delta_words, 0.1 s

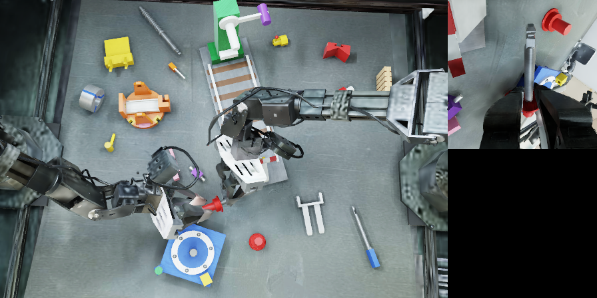R 14 875 118, -10 75 -65, 36 -58 -73, 10. L -35 877 101, 86 50 5, -37 57 73, 30. Camera 948, 1 97 25, 100 -1 0

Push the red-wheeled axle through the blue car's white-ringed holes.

R near 1 tipaway 0 close 10 L left 2 down 4 away 3 tipleft 1 close 1
